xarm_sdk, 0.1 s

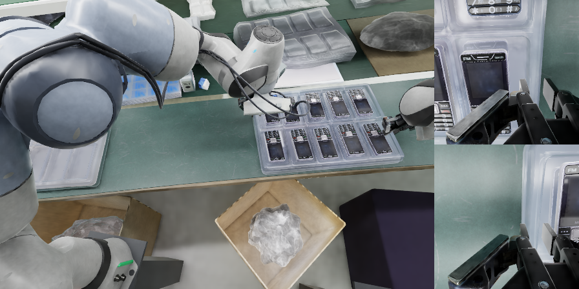R 540 -439 36, 9 2 -100, -22 98 0, 24. L 564 10 40, 8 2 -100, -22 98 0, 25. Camera 74 13 705, 45 16 -88, 17 -98 -9
right.set_servo_cartesian([540.5, -438.7, 36.1, 179.9, 5.2, -167.3])
right.set_gripper_position(234)
left.set_servo_cartesian([564.2, 10.2, 39.8, -179.9, 4.7, -167.3])
left.set_gripper_position(239)

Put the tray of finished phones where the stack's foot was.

right.set_servo_cartesian([542.7, -439.8, 35.5, 180.0, 5.1, -167.2])
right.set_gripper_position(236)
left.set_servo_cartesian([565.2, 9.3, 35.5, -179.8, 4.8, -167.3])
left.set_gripper_position(231)
